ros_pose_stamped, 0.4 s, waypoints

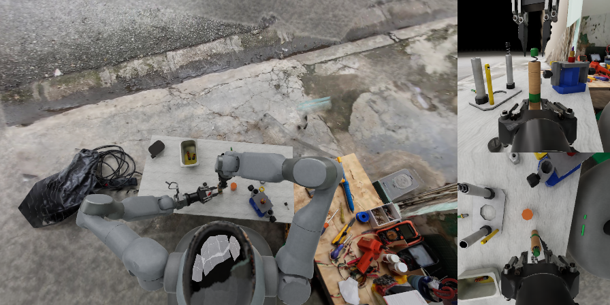R 378 50 394, -2 17 -99, -100 -9 1, 36. L 374 54 285, 41 -89 -21, -91 -42 1, 25. Camera 61 -6 1553, 39 2 -92, 8 -100 1
right_pose: {position: {x: 0.3782, y: 0.0496, z: 0.3941}, orientation: {x: -0.734, y: 0.674, z: 0.066, w: 0.056}}
right_gripper: {position: 0.0355}
left_pose: {position: {x: 0.3738, y: 0.0535, z: 0.2854}, orientation: {x: 0.658, y: -0.416, z: 0.526, w: 0.342}}
left_gripper: {position: 0.0253}

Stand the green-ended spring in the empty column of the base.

right_pose: {position: {x: 0.3782, y: 0.0498, z: 0.3949}, orientation: {x: -0.733, y: 0.674, z: 0.067, w: 0.061}}
right_gripper: {position: 0.0000}
left_pose: {position: {x: 0.3741, y: 0.0538, z: 0.2849}, orientation: {x: 0.658, y: -0.415, z: 0.527, w: 0.342}}
left_gripper: {position: 0.0000}
